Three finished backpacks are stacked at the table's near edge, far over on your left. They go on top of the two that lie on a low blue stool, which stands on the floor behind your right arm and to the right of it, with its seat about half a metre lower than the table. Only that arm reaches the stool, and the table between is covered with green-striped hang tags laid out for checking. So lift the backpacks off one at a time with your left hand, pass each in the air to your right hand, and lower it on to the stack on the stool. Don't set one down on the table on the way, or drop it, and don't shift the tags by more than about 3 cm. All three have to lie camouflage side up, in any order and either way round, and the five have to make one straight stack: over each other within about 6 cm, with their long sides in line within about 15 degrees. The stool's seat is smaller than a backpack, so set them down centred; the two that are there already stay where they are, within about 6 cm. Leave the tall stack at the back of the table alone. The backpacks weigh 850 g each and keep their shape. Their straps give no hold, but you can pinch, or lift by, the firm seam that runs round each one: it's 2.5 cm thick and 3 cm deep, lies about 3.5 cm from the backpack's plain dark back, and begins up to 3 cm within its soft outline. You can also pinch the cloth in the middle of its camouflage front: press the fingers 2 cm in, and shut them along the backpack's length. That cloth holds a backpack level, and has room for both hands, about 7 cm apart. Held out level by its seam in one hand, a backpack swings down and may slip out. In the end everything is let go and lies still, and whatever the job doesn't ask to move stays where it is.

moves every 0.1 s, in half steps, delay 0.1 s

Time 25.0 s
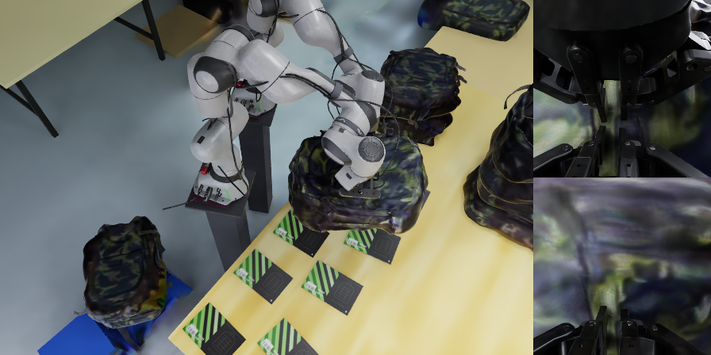C554 R562786452506593537401500514017e461672476 L562786457494593463401500515017e500682571

R497504499
R497504499
R498504496
R498506496
R497502495490500503490 L499500498490500503490
R497498493479500503490 L501500497481500502490
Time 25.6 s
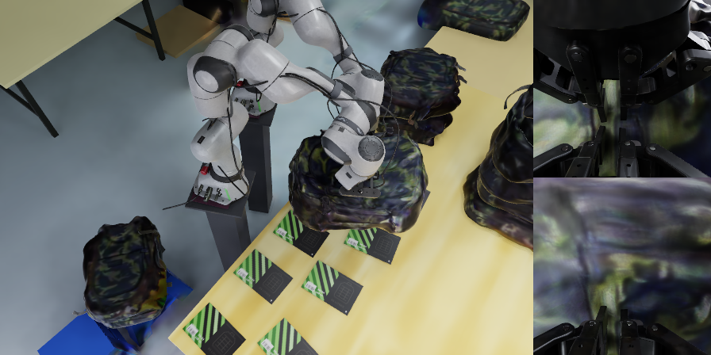C554 R562786452506593537401500514017e461672476 L562786457494593462401500514017e500682571

R497490493463500507490 L501500497465500506490
R495482494449500509490 L497500499454500507490
R494480496447498510490 L496498502453500505540
R492478497451500508490 L497500504458502505540
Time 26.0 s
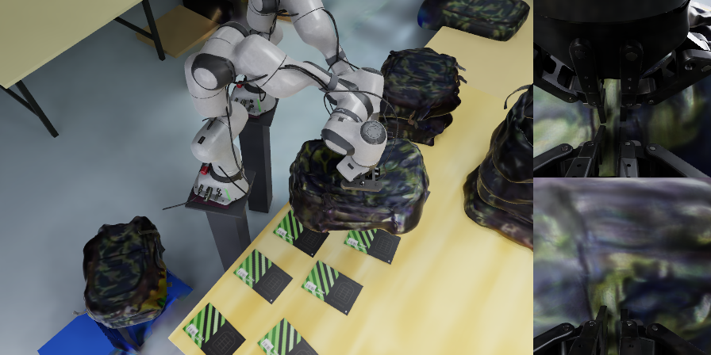C554 R563785451504598522401500514017e458672479 L563785456492583446401499514017e500681574

R491482495465500506490 L495502504474502501540
R496476491479500502490 L488524508489506501534
R501466488488498499490 L488532517501506502525
R506460484492498497490 L486532522506506504516
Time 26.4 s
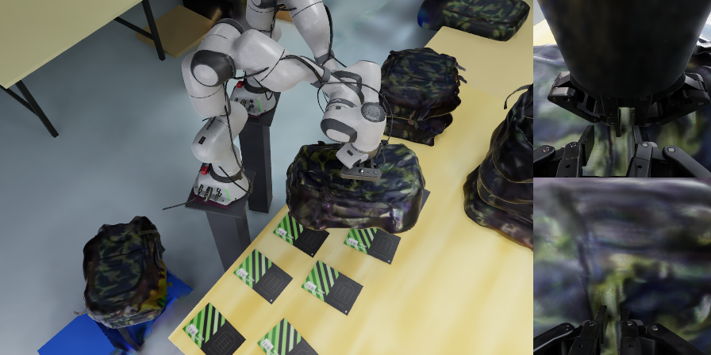C554 R561787453499600507401498515017e456671482 L564778456493573432401502512048e498679578

R510456484492498497490 L486524536506506504507
R510454484492498497490 L488518548509506505500
R502460472492498497490 L507522574514504506500
R494468461495500498490 L526530594521500506500
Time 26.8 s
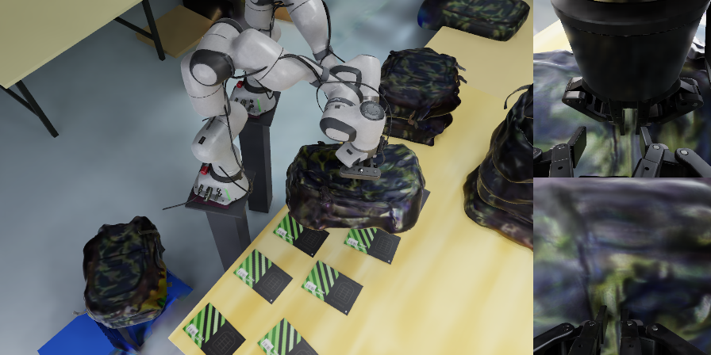C554 R561786452500600506401499515017e456671482 L566773458495572430401504511059e496677581

R475476434495504498490 L554538625529494508500
R458480409496506500490 L572542645535488508500
R436482378494508501490 L589544661538482510500
R420482357493508499490 L597544668539478512500
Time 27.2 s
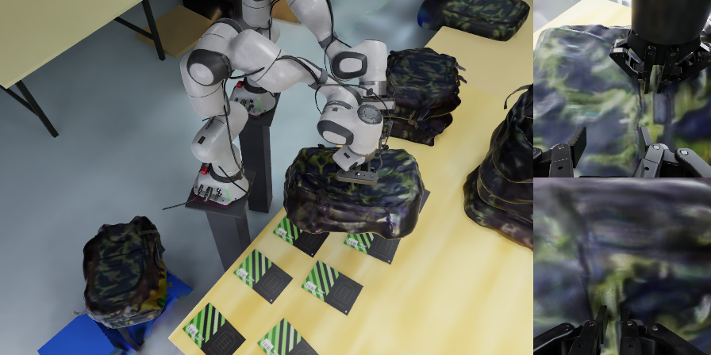C554 R557786446500600505402499520017e454671482 L576769473501577436400505505059e493675586

R400484335495510498490 L602548669540472514500
R384484325495512498490 L607552666540468514500
R371488320495514498490 L611558660539464517500
R363490322493514499490 L617560654537460517500
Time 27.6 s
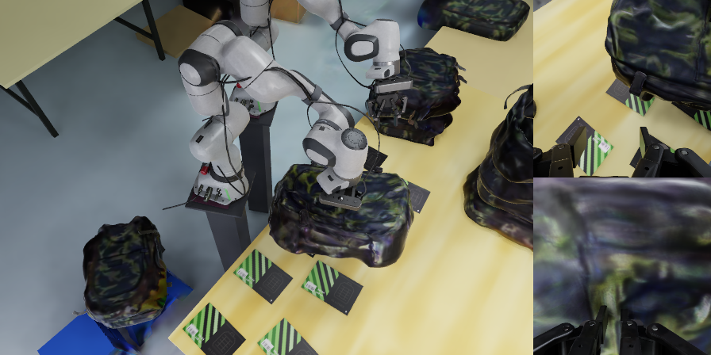C554 R543788423500600504404498529017e451671480 L594767497510585448401505489059e492674591

R355492330493514499490 L618562656534458519500
R350494337493514499490 L619568658532458520500
R343498345495514498490 L613574665527458520500
R336500350496514500490 L607578670526460521500
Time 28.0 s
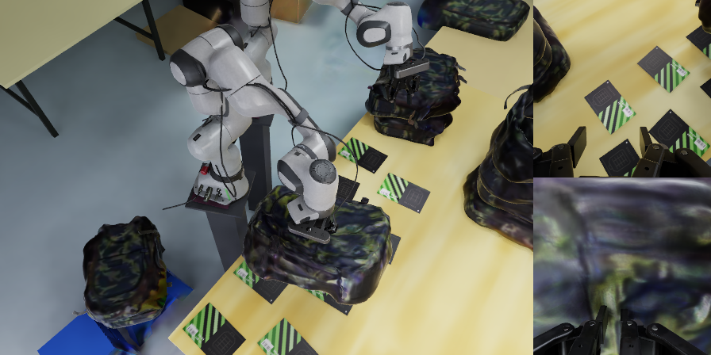C554 R521790399500600503409499541017e448671478 L612765521518590460406504467059e495674594

R326506362496512500490 L595582678520462519500
R321512369495512503490 L584582684518464518500
R314518381495514504490 L572580690515464517500
R307522391495514504490 L562580692512466516500
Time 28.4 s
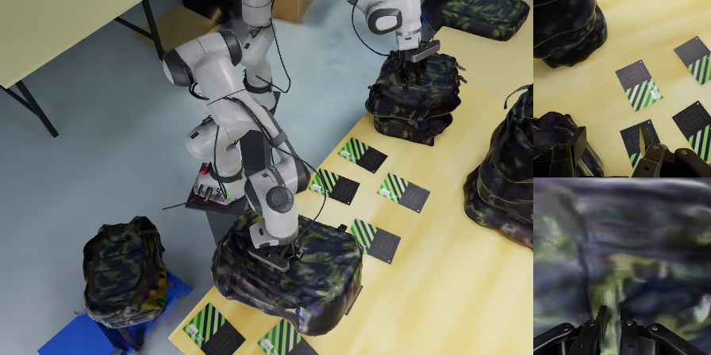C554 R495793380502600502414501552017e446671475 L626767547523592468415503447059e499675597

R300524408497514504490 L554580694510468515500
R294526420497512504490 L548580695506470513500
R287528436497512504490 L546584691503470512500
R283528447497512504490 L546586691503472510500
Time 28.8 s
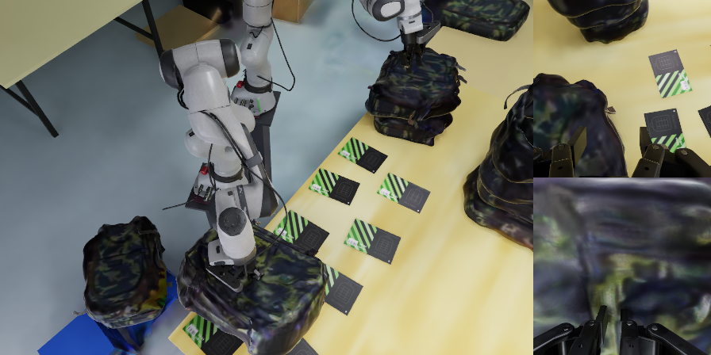C554 R465799369502600501421501562017e444672470 L634768576528592473427502431059e501675601

R282530463497514504490 L548594690502474508500
R283532474497516504490 L549598689503476505500
R286536490499518503490 L549606689503478505500
R287538501499518503490 L551612688503478505500
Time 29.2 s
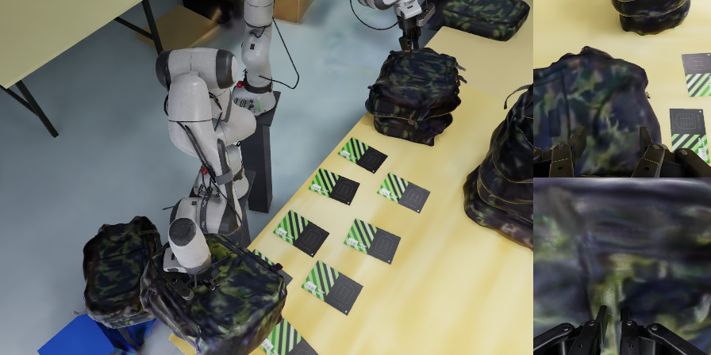C554 R433805367501600500430500571017e442673465 L640771605534590475441500419059e504676605

R289540518499520503490 L549616679503480505500
R288542530499520503490 L548618668503482505500
R292542547499520503490 L541616640503486505500
R294542562500520504490 L537614618503490507500
